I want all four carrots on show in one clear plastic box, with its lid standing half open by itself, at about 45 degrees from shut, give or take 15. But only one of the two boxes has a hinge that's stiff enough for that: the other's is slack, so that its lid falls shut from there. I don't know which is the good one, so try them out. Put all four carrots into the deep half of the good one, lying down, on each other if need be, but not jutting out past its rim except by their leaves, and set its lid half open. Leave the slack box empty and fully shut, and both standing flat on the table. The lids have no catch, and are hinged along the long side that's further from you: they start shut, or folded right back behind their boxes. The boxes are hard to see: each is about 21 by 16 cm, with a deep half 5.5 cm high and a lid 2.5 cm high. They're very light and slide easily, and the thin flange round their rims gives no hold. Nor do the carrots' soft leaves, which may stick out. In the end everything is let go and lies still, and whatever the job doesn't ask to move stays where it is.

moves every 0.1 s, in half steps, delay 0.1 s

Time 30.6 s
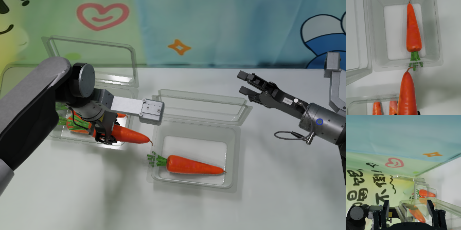C570 R535690341417518553521598500070e601697228 L461722322517598495484498401032e414638255

L434524517486484498490e514490516
L438524515486484498490e518488518
L440530518490488503490
L454540515492490501490
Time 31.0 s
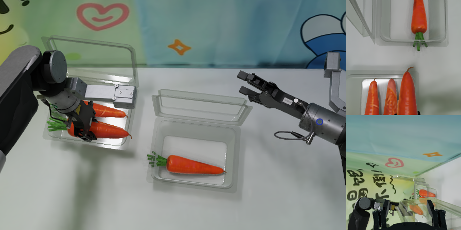C570 R535690341417518553521598500070e601697228 L450726325519597488493489401032e416637257

L475546505494494501490
L492544499
L502542498e515506512
L500544498e517504512
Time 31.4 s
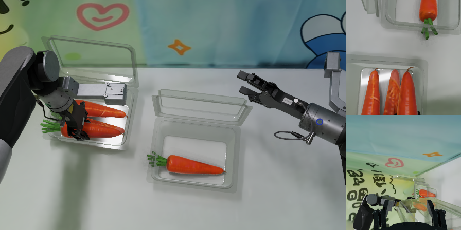C570 R535690341417518553521598500070e601697228 L446734326519597486497486401032e420641259

L494524499500500502514
L498508498500500500511
L502502498500500500508
hold
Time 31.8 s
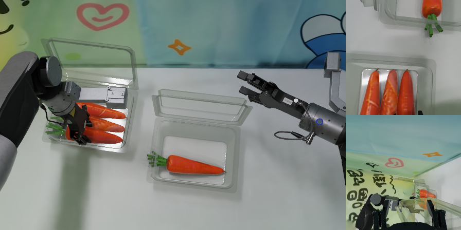C570 R535690341417518553521598500070e601697228 L445738326519597486497486401042e421641261

hold
hold
L500474498
L500446498
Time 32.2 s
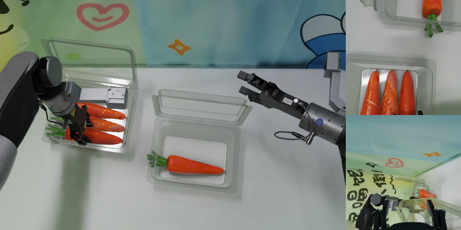C570 R535690341417518553521598500070e601697228 L446737325519597485497486401042e421640260

L500430504
L499428506
L501454506
L501482506e502480502
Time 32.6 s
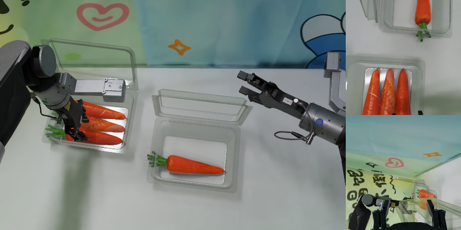C570 R535690341417518553521598500070e601697228 L445726325519597485497486401042e418635259

Le504488504
hold
L502498502
L502498502
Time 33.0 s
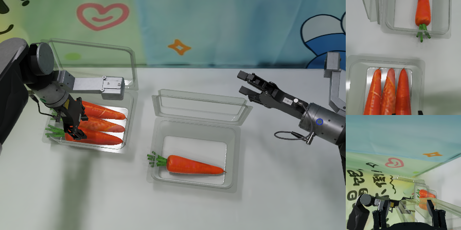C570 R535690341417518553521598500070e601697228 L445725326519597486497486401042e418633259

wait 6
L529500491
L556500482502502500500
L569500477504506500500
L567500477
L569498477504504502500e509480507
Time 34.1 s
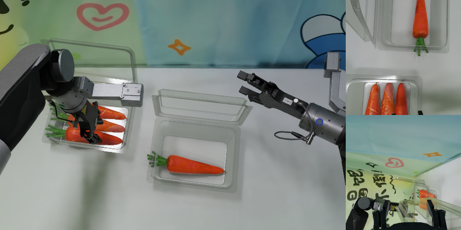C570 R535690341417518553521598500070e601697228 L456725323518598487496488401042e418631259

L569498479e513478509
L567500477502506504500
L567502477504504502500
L569500475504504500500
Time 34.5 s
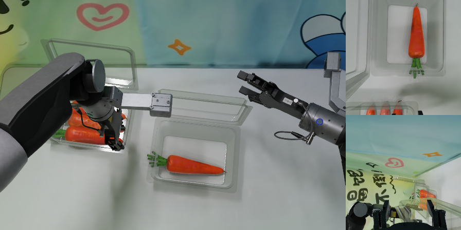C570 R535690341417518553521598500070e601697228 L470725318516598489494490401042e421629261

L571498478502504500500
L573500478502506502500
L573502478504506502500
L571502476
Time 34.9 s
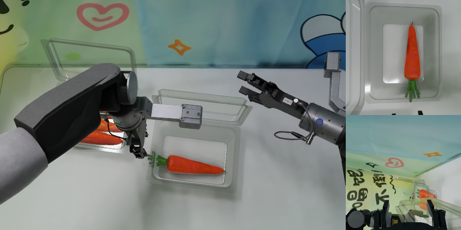C570 R535690341417518553521598500070e601697228 L486725314514599492492493401042e425629264

L571502476502504500500
L565502477
L544502483
L536502488502502500500
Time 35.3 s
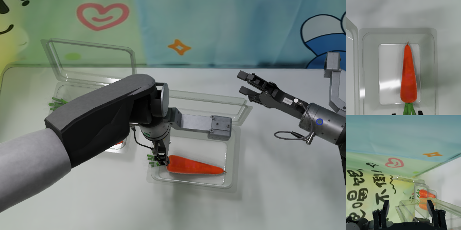C570 R535690341417518553521598500070e601697228 L498725310513599493490494401042e430630267

L533502490
L536500486500504500500
L527500491
L523502492
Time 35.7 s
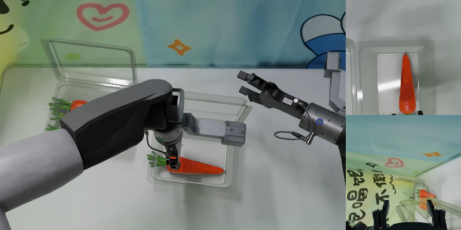C570 R535690341417518553521598500070e601697228 L503725308513599494488495401042e433630268

L519502494
L517502494502500500500
L515500496
L515500492
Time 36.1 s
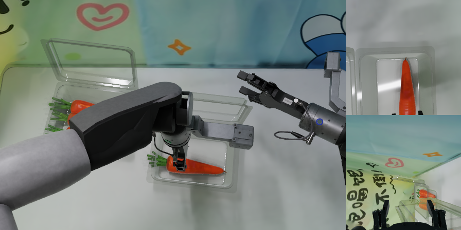C570 R535690341417518553521598500070e601697228 L507725307512599495488496401042e435631269

L515502494
L511502495
L506502497
hold
